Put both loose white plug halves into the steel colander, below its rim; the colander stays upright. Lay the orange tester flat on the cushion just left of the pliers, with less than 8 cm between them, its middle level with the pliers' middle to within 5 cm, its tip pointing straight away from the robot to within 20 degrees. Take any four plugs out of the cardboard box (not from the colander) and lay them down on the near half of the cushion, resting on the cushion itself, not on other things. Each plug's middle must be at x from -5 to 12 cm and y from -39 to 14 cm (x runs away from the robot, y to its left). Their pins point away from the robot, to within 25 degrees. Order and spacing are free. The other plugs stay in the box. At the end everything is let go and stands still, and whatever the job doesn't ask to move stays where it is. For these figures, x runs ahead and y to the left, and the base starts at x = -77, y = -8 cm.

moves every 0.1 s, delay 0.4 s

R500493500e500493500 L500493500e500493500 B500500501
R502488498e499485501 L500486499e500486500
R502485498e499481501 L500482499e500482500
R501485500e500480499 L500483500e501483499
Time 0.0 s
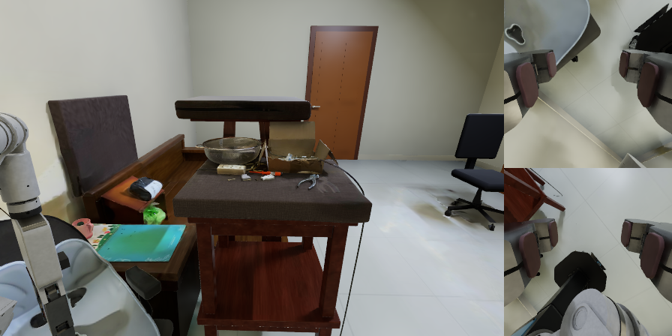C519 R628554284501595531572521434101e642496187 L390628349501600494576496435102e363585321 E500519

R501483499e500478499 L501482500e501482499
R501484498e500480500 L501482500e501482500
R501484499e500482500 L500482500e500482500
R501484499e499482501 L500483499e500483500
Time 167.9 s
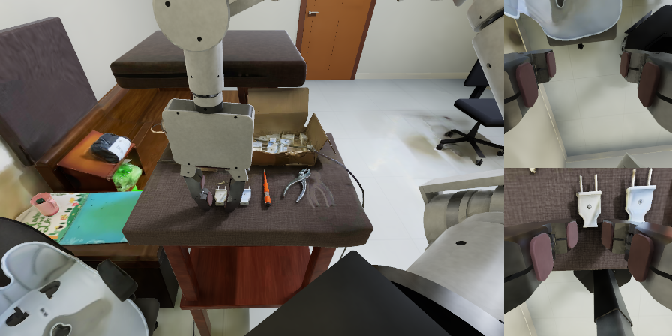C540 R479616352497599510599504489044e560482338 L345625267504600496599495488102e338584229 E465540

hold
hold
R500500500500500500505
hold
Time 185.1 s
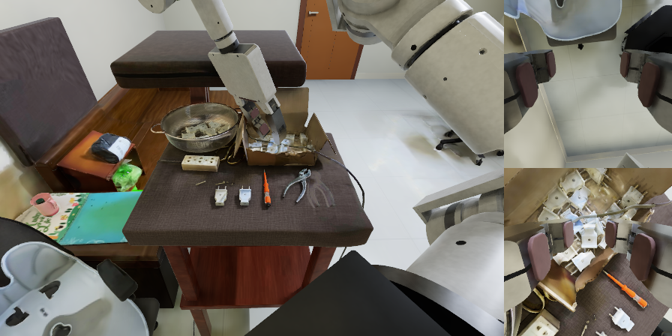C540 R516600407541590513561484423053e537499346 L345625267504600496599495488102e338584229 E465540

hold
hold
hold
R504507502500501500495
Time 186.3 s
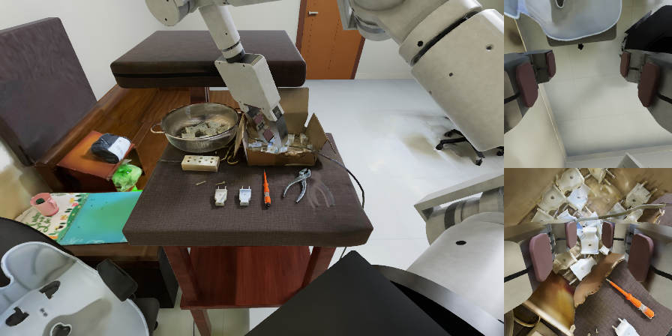C540 R519606409540591513561484422048e541498348 L345625267504600496599495488102e338584229 E465540

R500500500500500500505
hold
hold
hold
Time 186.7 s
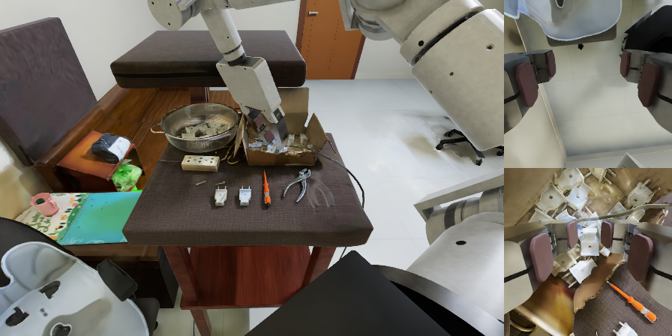C540 R520607409540591513561484422046e542498348 L345625267504600496599495488102e338584229 E465540

hold
hold
hold
hold
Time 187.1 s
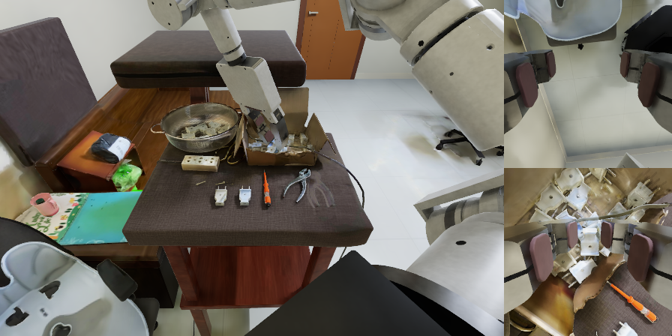C540 R520607409540591513561484422045e542498348 L345625267504600496599495488102e338584229 E465540

hold
R500500500500500500505
hold
hold
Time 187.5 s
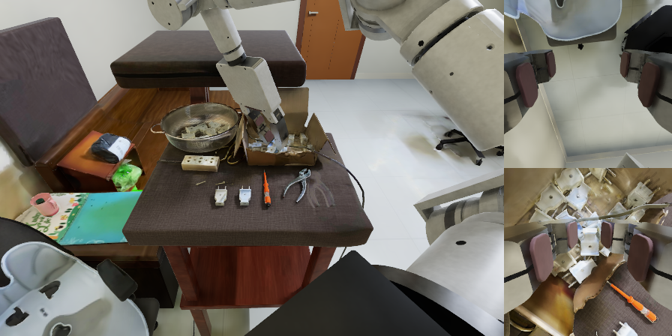C540 R520607409540591513561484422044e542498348 L345625267504600496599495488102e338584229 E465540

hold
R500500500500500500505
hold
hold
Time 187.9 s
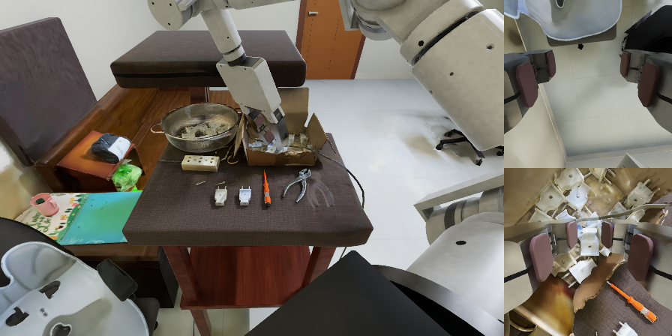C540 R520607409540591513561484422044e542498348 L345625267504600496599495488102e338584229 E465540

hold
hold
hold
hold
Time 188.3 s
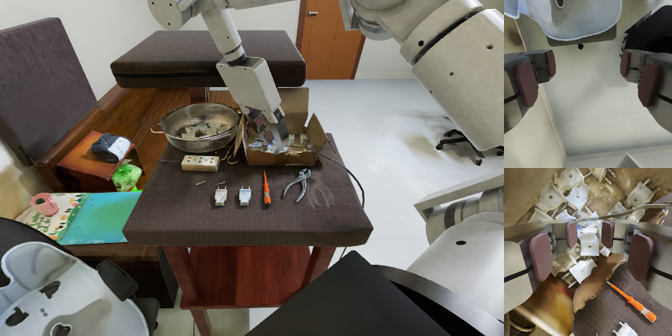C540 R520607409540591513561484422045e542498348 L345625267504600496599495488102e338584229 E465540

hold
hold
hold
hold
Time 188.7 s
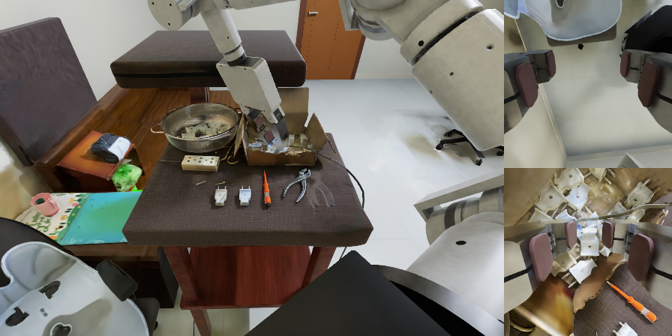C540 R520607409540591513561484422045e542498348 L345625267504600496599495488102e338584229 E465540

hold
hold
R500499500500500500505
hold
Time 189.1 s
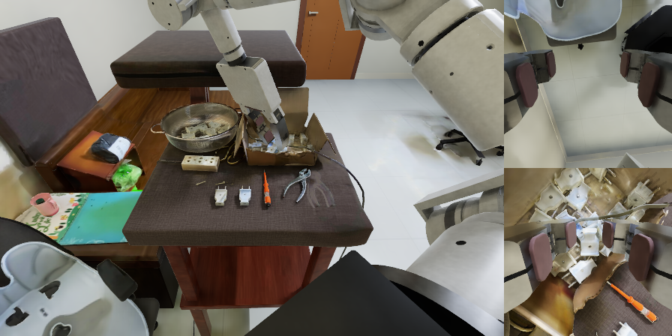C540 R520607409540591513561484422045e542498348 L345625267504600496599495488102e338584229 E465540

hold
hold
hold
hold
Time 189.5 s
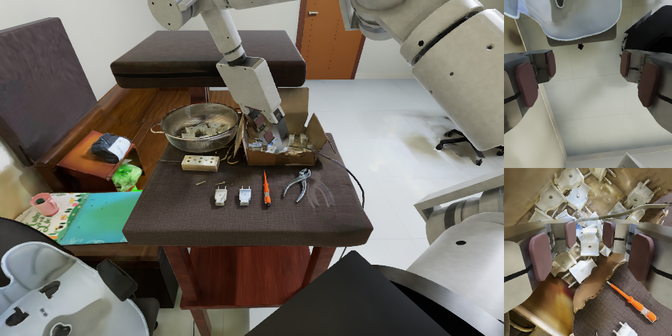C540 R520607409540591513561484422047e542498348 L345625267504600496599495488102e338584229 E465540

hold
hold
hold
hold
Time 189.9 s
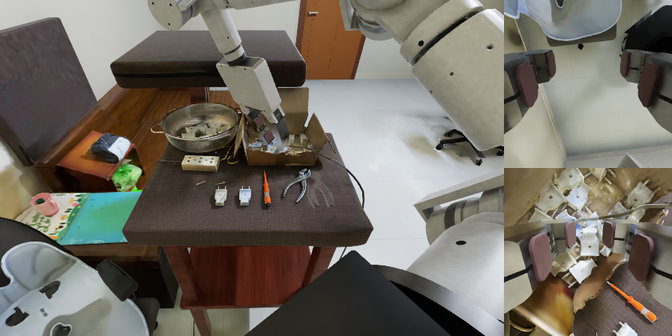C540 R520607409540591513561484422047e542498348 L345625267504600496599495488102e338584229 E465540

hold
hold
hold
R500500500500500500505
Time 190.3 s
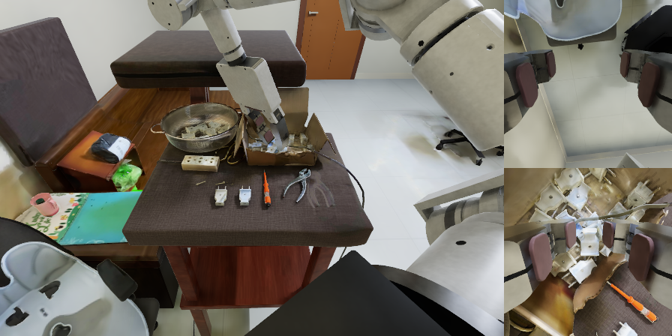C540 R520607409540591513561484422048e542498348 L345625267504600496599495488102e338584229 E465540

hold
hold
hold
hold
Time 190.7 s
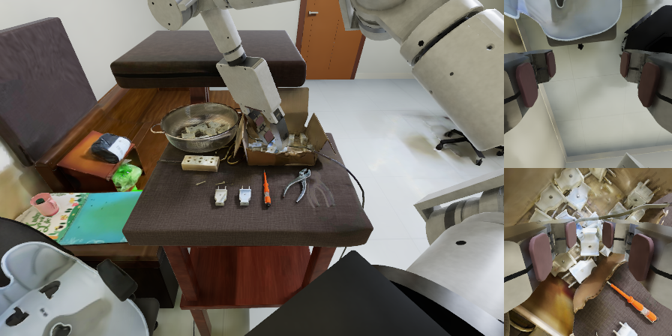C540 R520607409540591513561484422049e542498348 L345625267504600496599495488102e338584229 E465540

hold
hold
hold
hold
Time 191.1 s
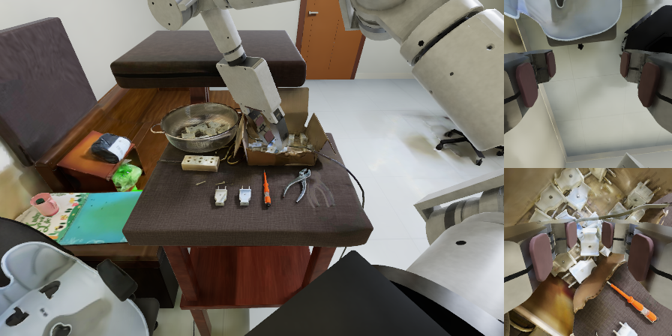C540 R520607409540591513561484422049e542498348 L345625267504600496599495488102e338584229 E465540

hold
hold
hold
hold
